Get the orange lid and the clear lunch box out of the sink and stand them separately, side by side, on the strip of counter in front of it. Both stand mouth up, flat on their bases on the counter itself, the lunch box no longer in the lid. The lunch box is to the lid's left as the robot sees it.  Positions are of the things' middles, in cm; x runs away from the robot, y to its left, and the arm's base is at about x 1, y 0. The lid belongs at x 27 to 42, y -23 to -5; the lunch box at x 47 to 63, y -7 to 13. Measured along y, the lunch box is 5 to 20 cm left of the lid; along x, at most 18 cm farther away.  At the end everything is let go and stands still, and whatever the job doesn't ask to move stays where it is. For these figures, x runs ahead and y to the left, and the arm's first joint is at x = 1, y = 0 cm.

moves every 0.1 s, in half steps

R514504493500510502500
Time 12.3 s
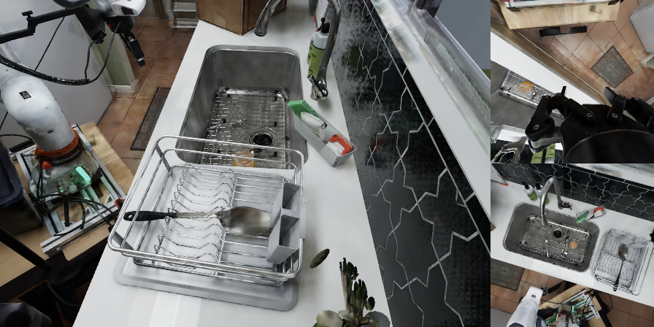C549 R411625471505598518444488582089e315551384

R528508486500522502500
R558516472497536503500
R587522460497546503500
R619532447495554505500
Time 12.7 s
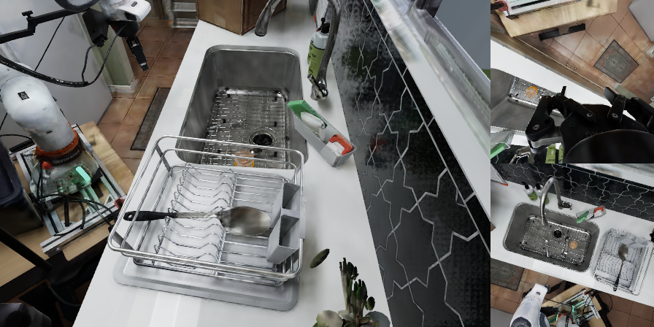C549 R417628467506598517457487590089e316549388

R641540438494560507500
R655546432494566509500
R663552430492568508500
R665556431492572510500
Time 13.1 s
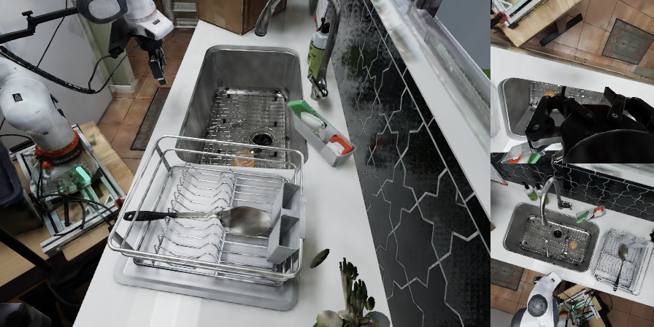C549 R436634458507599514488487598089e326542400

R665560433492572510500
R662566434492574510500
R663570432490574510500
R661576434490574510500
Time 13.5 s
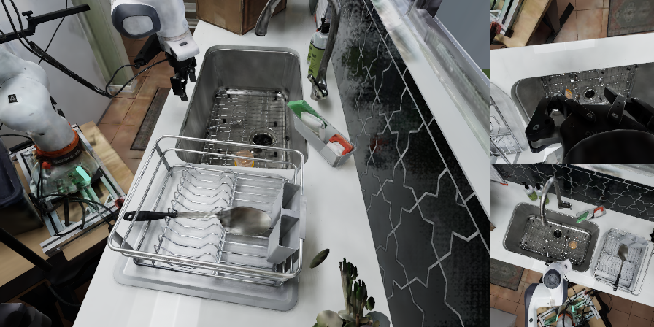C549 R457643448506599509524490596089e346537411

R659580433492572508500
R656588435492570508500
R652594436492568508500
R644604442494564507500
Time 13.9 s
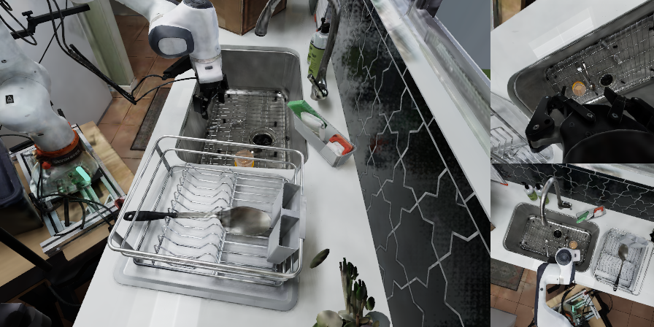C549 R477656438503600503556495583089e369540418

R639614447494562507500
R627624455497556505500
R618632459497550505500
R595628468499536504500
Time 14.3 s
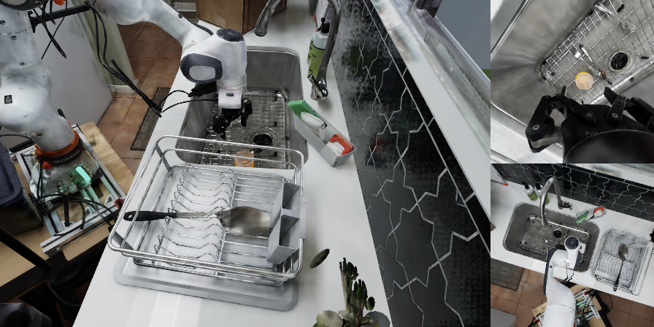C549 R492674431500600500575500566089e389548424

R579620477500526502500
R559594485500516500500
R543572491500510498500
R531538497503508497500
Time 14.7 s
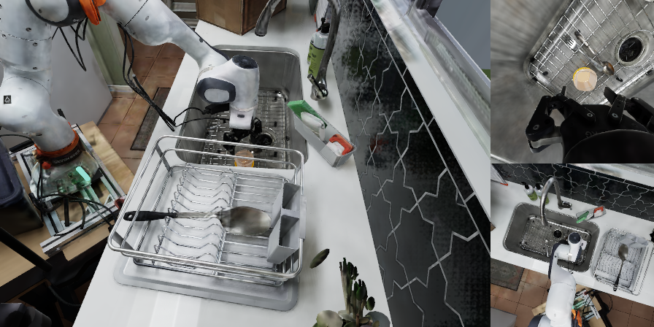C549 R499690428499600499579502561089e402557426

R522514501503506497500
R516498502503506497500
R512490501503504497500
R510492500504504499500
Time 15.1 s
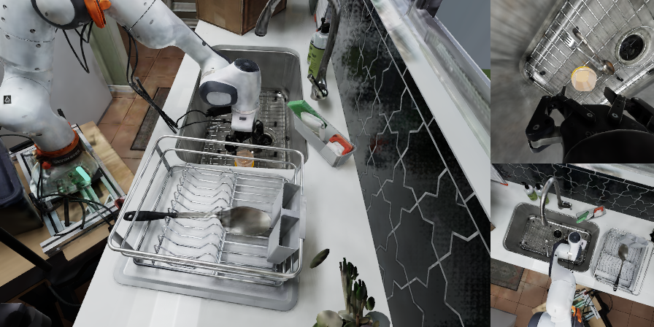C549 R500692428499600499579501561089e404559427

R508492500504504499500
R506494499
R502496500
hold
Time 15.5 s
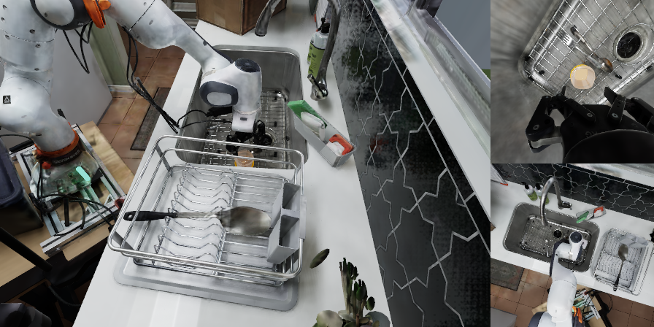C549 R502691428500600500581500559089e404559426

R497500505
R497500503
hold
hold
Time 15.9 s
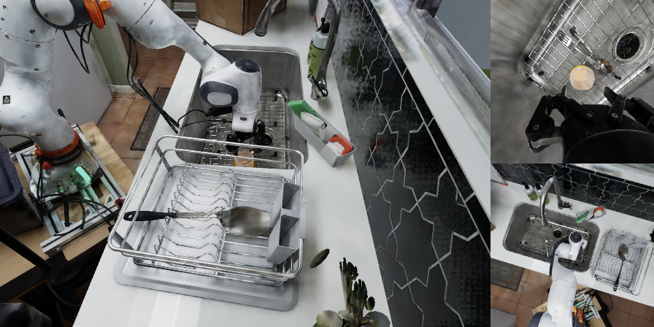C549 R501691428500600500581500559089e404559426

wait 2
R497514505
R495530513
R495556513
R498576510
R503566503
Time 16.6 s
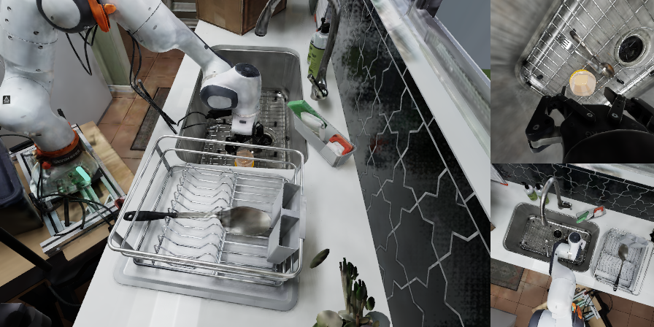C549 R500697430498600501581501559089e406561427

R506566499
R509558498
R513552499
R513542497
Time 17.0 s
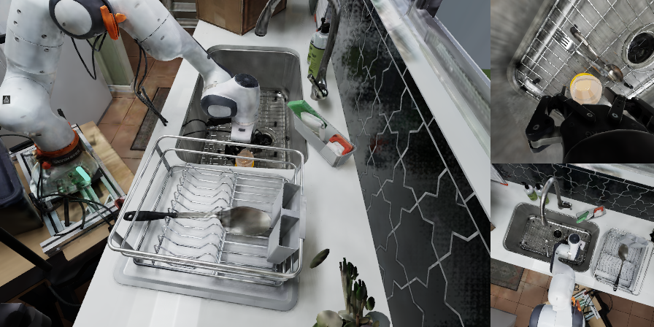C549 R499705430498600501581501559089e409565428

R513538497
R513532497
R513530499
R513528499
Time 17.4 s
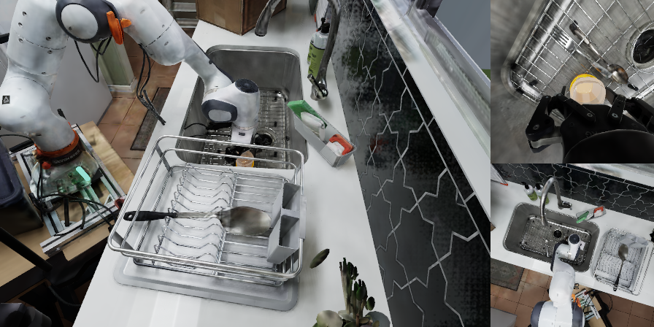C549 R499709430498600501581501558089e411567428

R513528499
R513522499
R507516497
R501510496
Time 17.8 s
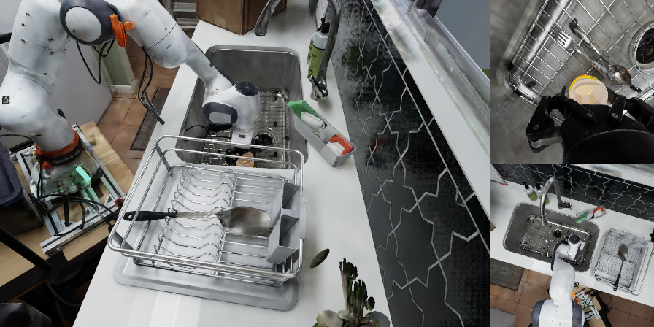C549 R499711430498600500581501558089e412568428

R501508496
R503506497
R501506496
R500506498
R500506498
R500506498
R498506498
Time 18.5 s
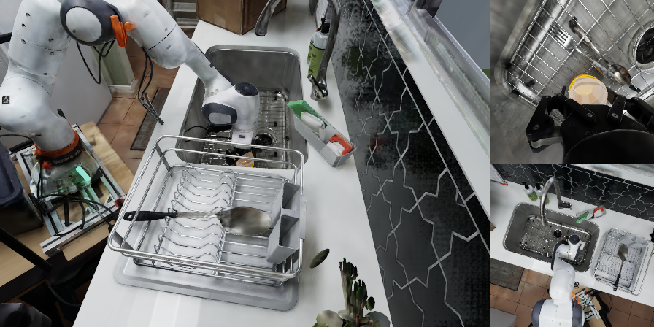C549 R500711430499600501581500559089e412569428

R498506498
R498504498
hold
hold
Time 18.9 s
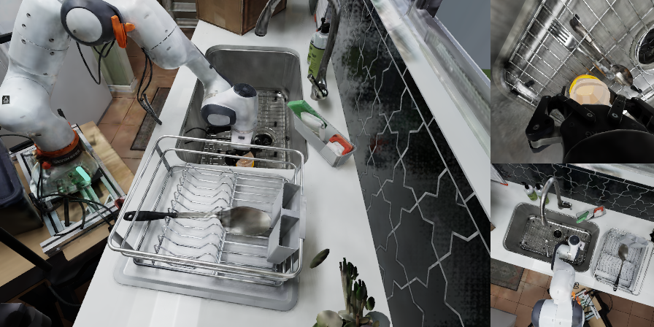C549 R499712430500600500580500559089e412569428

hold
hold
R500498500500502500460
R500498500500502500460
R500498500498500500460
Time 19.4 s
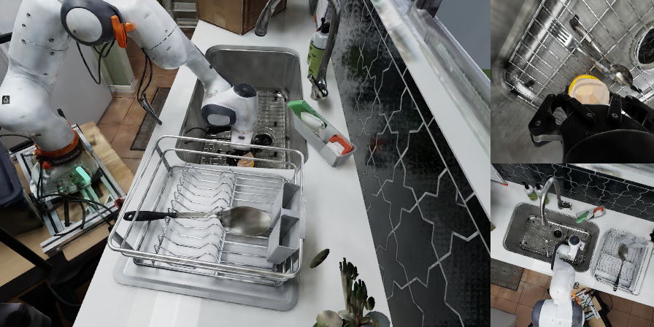C549 R500712430500600501581500559076e412569428

R500500500498500500460
R498484500498500500460
R498468502498500500460
R493436503498500500460
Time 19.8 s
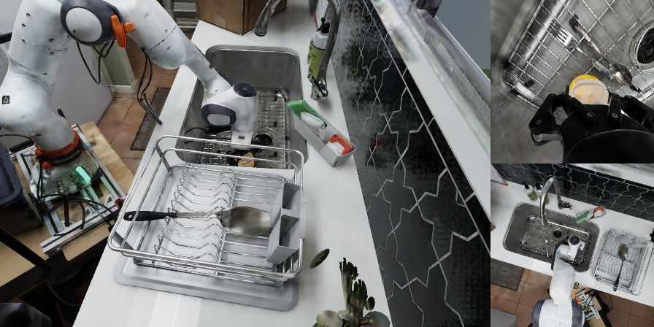C549 R500711430500600501581499559075e412568428

R489408504
R474372506
R457348507
R438334511
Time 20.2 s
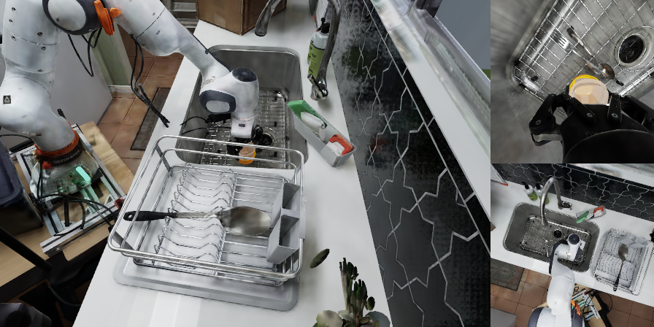C549 R501696432502600502580497560075e405561428

R425330514497502505490
R408336518497504505490
R399344520495504503490
R386358524495506503490
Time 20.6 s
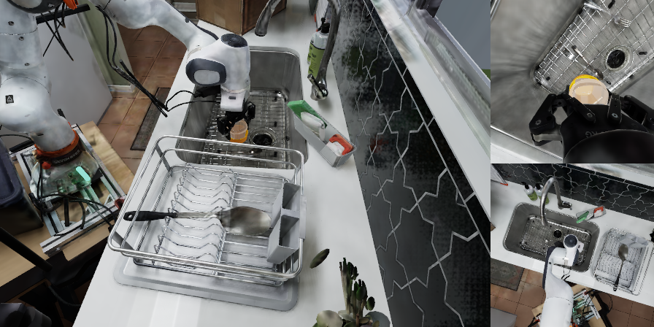C549 R492674436501600502579498561075e389548425

R377366526495506503490
R366378529495506503490
R360388530496506501490
R353402534496504501490
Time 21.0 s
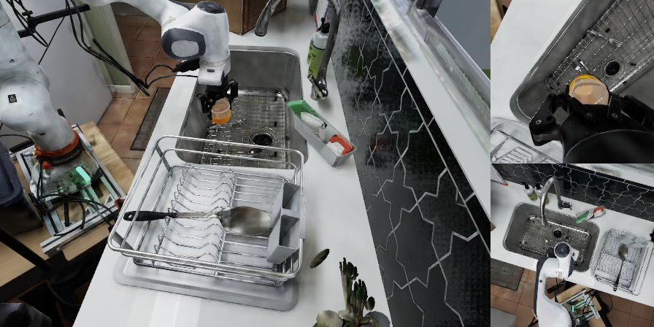C549 R476657442500600502579499561075e371540420

R346414537496504501490
R341432542496504501490
R337448543496506499490
R346478539496506499490
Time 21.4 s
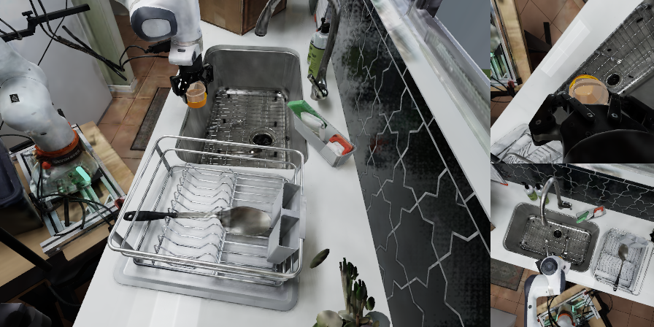C549 R456648451499600502579499561075e352537413

R355502533495506497490
R389528518494506499490
R423544507495506497490
R462542497497506495490
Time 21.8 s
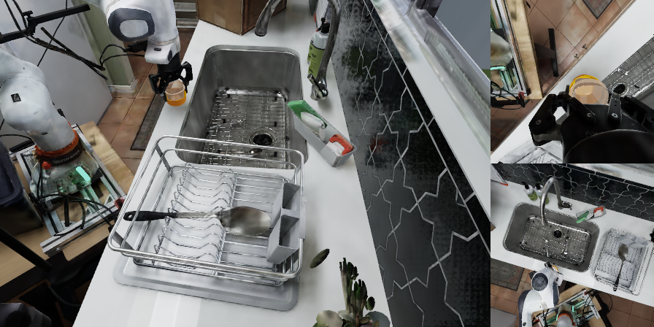C549 R439652456498600502579500561075e341537409

R485536495497506495490
R497526495497506495490
R503518497497506497490
R505510497497506497490
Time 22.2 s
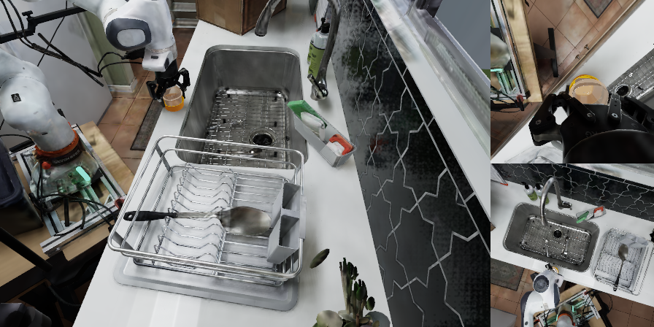C549 R437657455499600502579500561075e341537409

R506506499497506497490
R508502500497506497490
R506502499497506497490
R506502499496504499490
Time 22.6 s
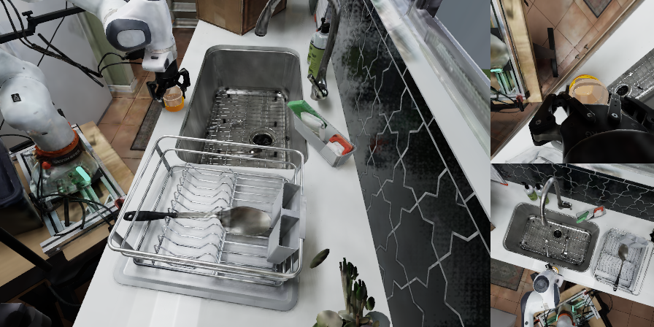C549 R437657455499600502580499561075e341537409

R507502497496504499490
R504502499
R504502499
R504502499
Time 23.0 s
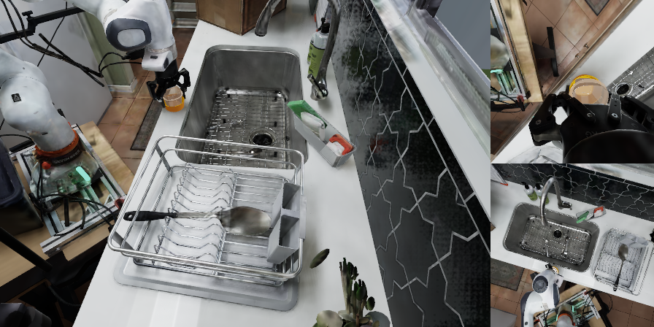C549 R437657455500600501580500559075e341537409

R504502499
R504502499
R504502499
R504502499
hold
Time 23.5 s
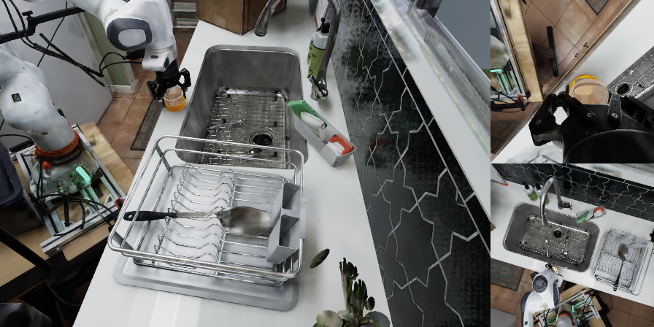C549 R438657455500600500581500559075e342537409

hold
hold
hold
hold
hold
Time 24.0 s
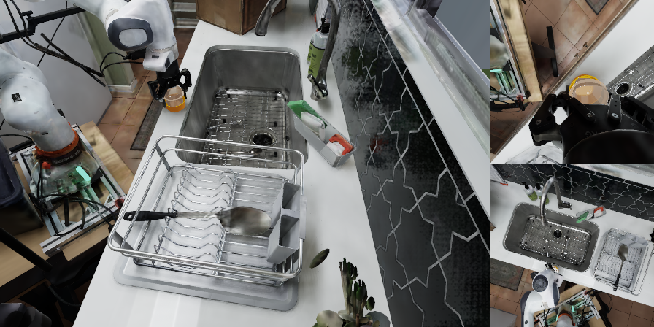C549 R438657455500600500581500559075e342537409

R496502499500500500515
R496502499500500500515
R496500499500500500515
R498498500500500500509
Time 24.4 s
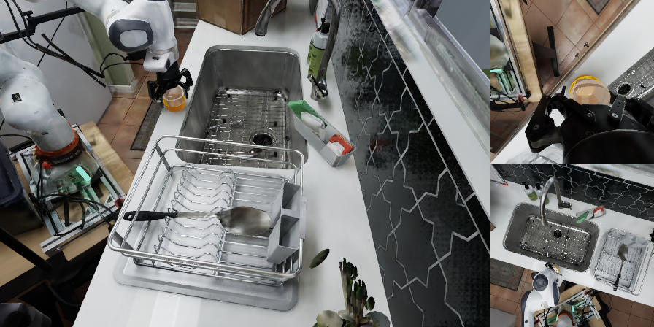C549 R438658455499600500581501559089e343537410

R500482502
R500468502
R500456502
R498446502
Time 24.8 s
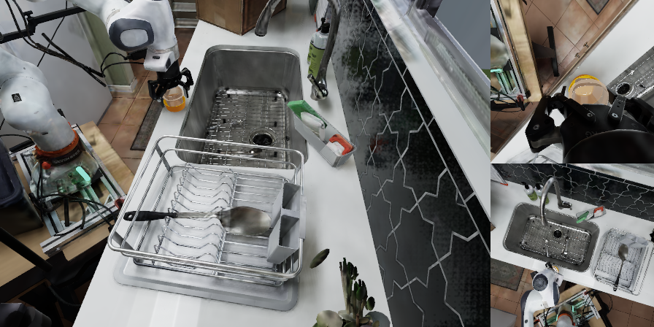C549 R439657455499600500581500559089e343537410

R496452499
R494460499
R492472498
R492478498
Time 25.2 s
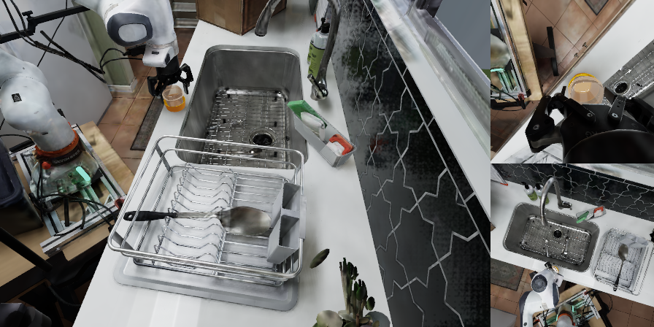C549 R439654456500600500581500559089e341537409

R492480498
R492480498
R492482498
R494486499
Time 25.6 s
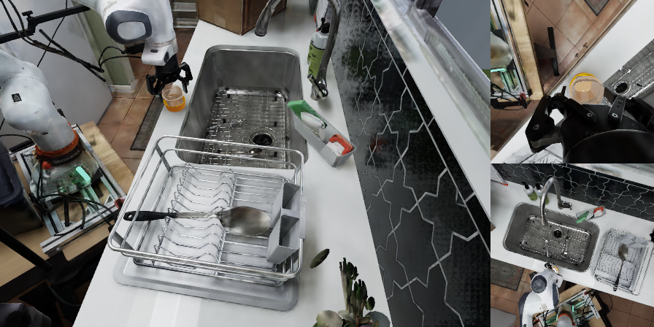C549 R438652455500600500581500559089e340538408

R496492499
hold
hold
R500506500
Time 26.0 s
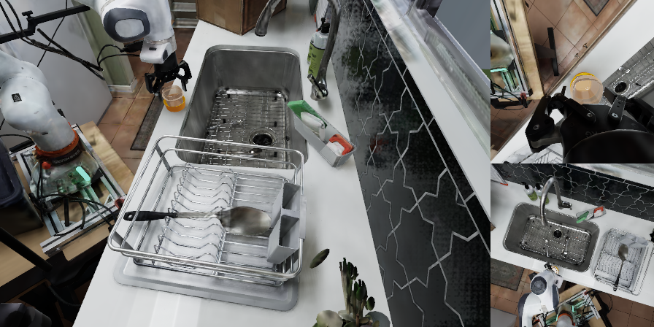C549 R438651455500600500581500559089e339538407

R500506500
R500506500
R500506500
R500506500
R500506500
R502504500
R502502500
R504502501
R504502501
R504500501
R504500501
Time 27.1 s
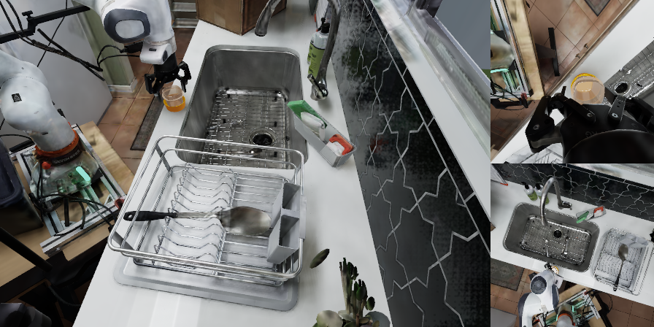C549 R437652455499600500581501559089e339538408

R504498501
R504498501
R504498501500500498460
R504500501500500498460
R504500499500500498460
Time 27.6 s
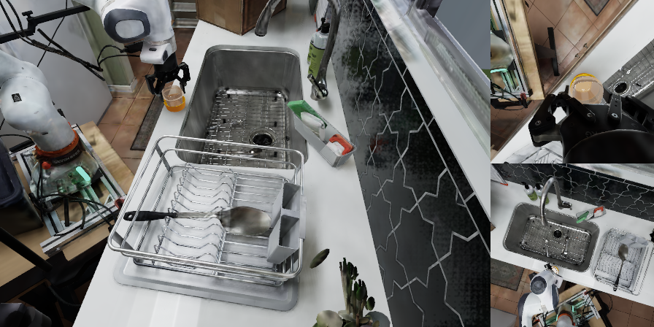C549 R438652455500600500581500559075e339538408

R502500498500500500460
R500484498500500500460
R498470498500500500460
R499442506500500500460
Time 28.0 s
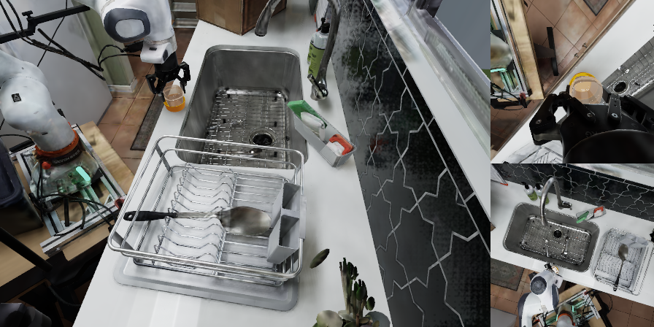C549 R439651456501600500581499559073e339538408

R495418513
R495416550
R496426581
R495454612
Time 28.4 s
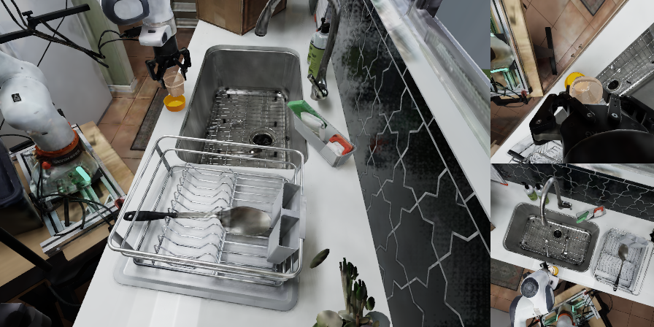C549 R440640462503600500581497559073e338538408

R493478630501500506490
R497504639502500509490
R501518640502500511490
R507534635502500511490
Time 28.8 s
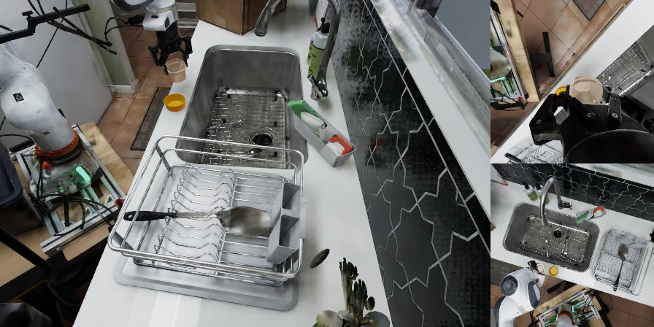C549 R440640480503600499580498560073e344537414

R511544632502502509490
R510552609503502507490
R508556590503502507490
R505548561503502505490
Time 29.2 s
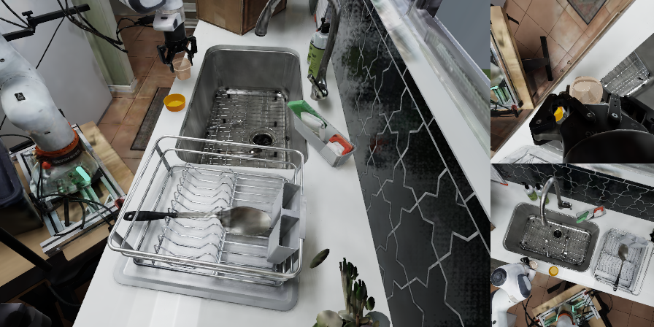C549 R441648494502600499580499559073e355537422

R504536538503502505490
R501524523
R498516516
R497508514
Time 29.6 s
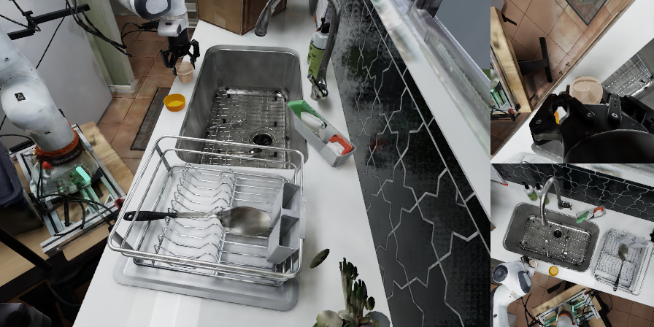C549 R442652496501600499581500559073e359538425

R495504513
R493504511
R493504511
R493504511
R493504511
R493504511
R494504509
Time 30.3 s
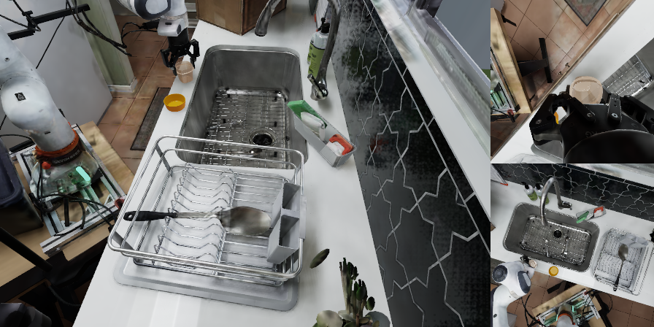C549 R442652497501600499581500559073e359538425

R497504505
R498504502
hold
hold
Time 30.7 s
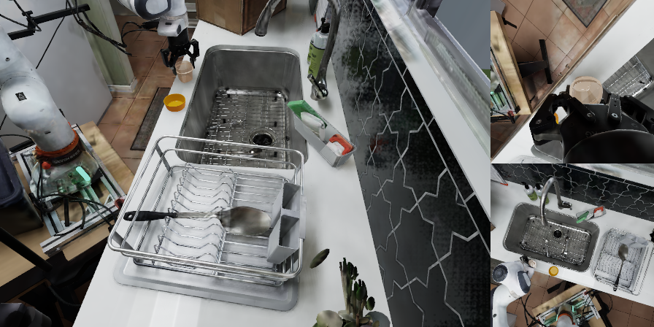C549 R441652498500600500581500559073e359538425

hold
hold
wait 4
R500502500500498500516
R500502500500498500516
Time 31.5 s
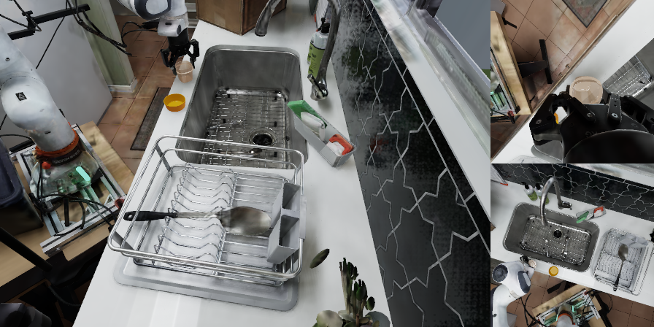C549 R441653498500600500581500559076e359538425

R500502500500498500516
R500498500500498500510
R504476499
R504456499
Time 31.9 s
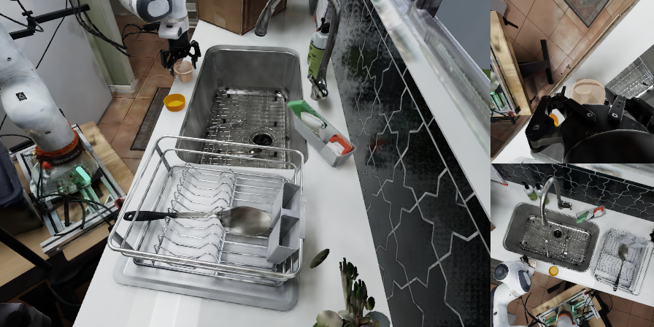C549 R441655498499600499581501559089e360538426

R504430499
R499410494
R496392491
R492384488
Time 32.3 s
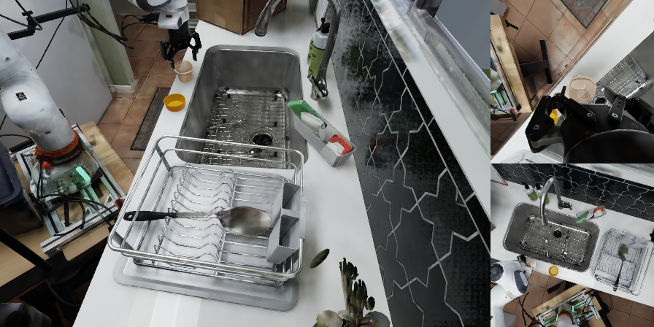C549 R442646499500600500581500559089e358538424

R491398486
R491414486
R491442486
R491462486
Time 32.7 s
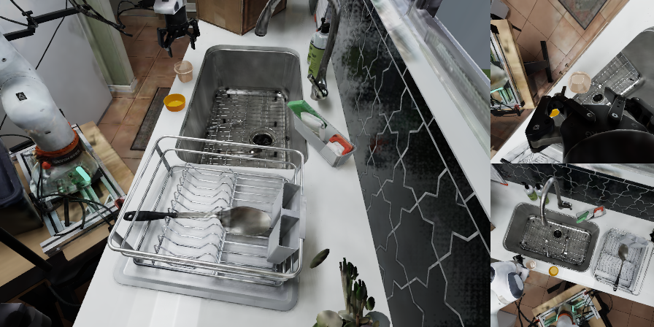C549 R442636499501600500581499559089e355537422

R493476486
R493480486
R493482486
R493480486
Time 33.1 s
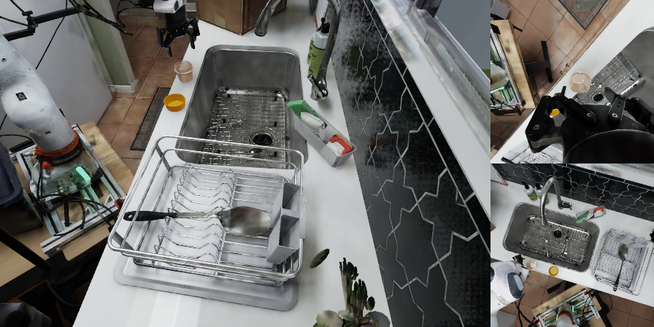C549 R442635499500600500581500559089e355537422

R494482488
R496484491
R495490495
R497496497
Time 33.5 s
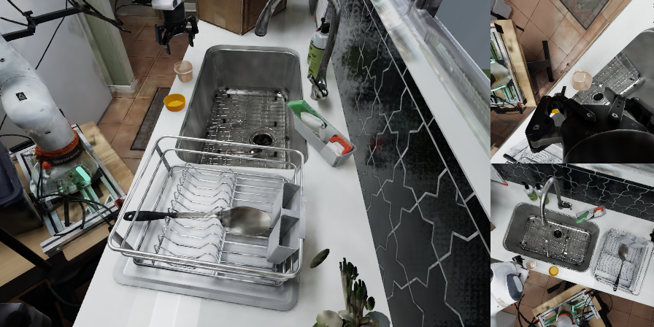C549 R441632498500600500581500559089e353537421

R498502498
R500506498
R500506498
R500506498
R500506498
R500506500
R502504500
